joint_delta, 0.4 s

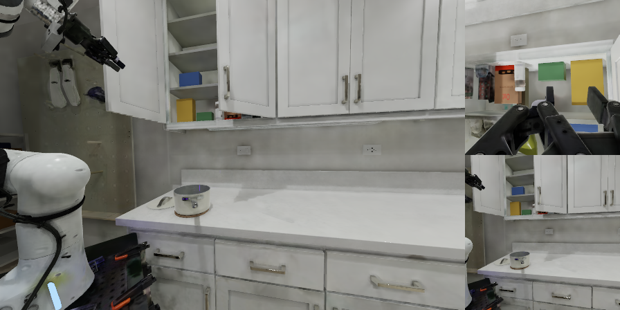R joints 27 -78 11 -129 -1 114 12, 166 177 691, 82 35 -45, -39 92 1, 37. Camera 153 -599 350, 61 79 -5, 79 -61 -2

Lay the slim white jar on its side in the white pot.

R514517461429483624460499
